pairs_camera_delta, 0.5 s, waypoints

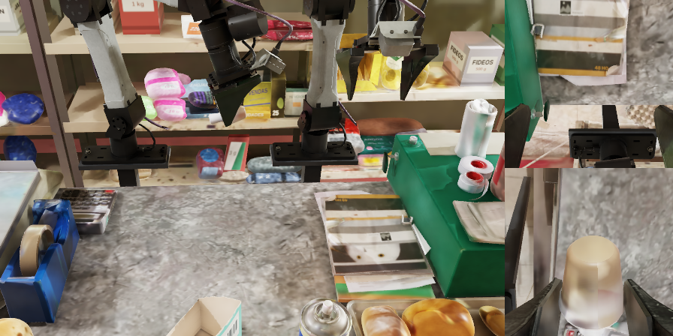R -52 -109 1052, 31 85 44, 20 39 -90, 43. L 215 -129 860, 2 99 14, -100 2 -4, 87. Camera 700, 2 -82 -57

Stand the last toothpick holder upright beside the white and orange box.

R: position x=-13 y=-123 z=+114 rotation rx=+14.3 ry=+4.2 rz=-34.2 grip=-14 | L: position x=+0 y=+0 z=+0
